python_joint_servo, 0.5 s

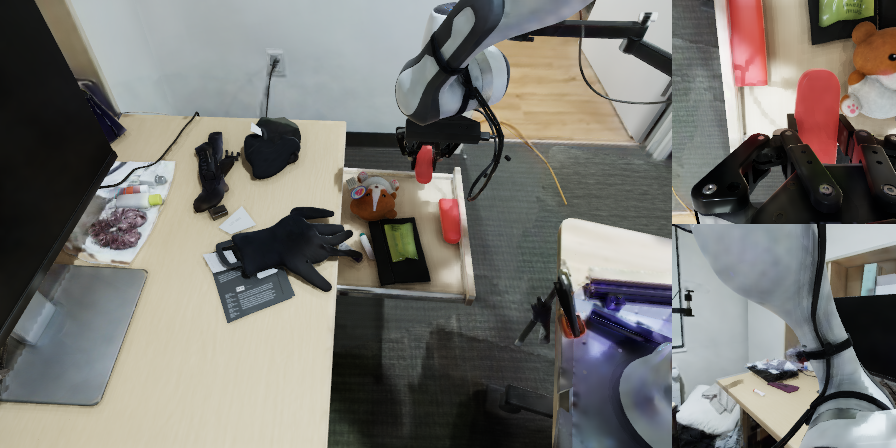R joints -42 41 -4 -113 7 155 27, 409 -434 25, 0 0 -100, 97 22 0, 39. Camera 371 316 723, 19 -59 -78, -95 -31 0
arm.servo_j([-0.728, 0.722, -0.072, -1.977, 0.124, 2.704, 0.469])
arm.gripper.move(0.039)

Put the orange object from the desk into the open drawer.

arm.servo_j([-0.732, 0.828, -0.062, -1.932, 0.131, 2.764, 0.467])
arm.gripper.move(0.000)
